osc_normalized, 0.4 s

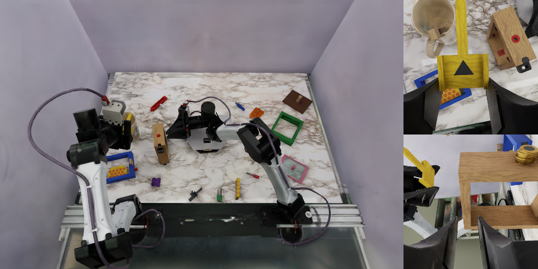R 305 174 142, -18 98 0, -12 -2 -99, 28. L 235 325 241, 74 -14 -66, -19 -98 0, 56. Camera -162 46 951, 50 -1 -87, -1 -100 1

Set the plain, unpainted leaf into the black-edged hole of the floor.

[-0.009, 0.067, 0.005, -0.003, 0.002, -0.003, 0.33, 0.006, 0.000, 0.011, 0.003, -0.012, -0.005, -0.11]
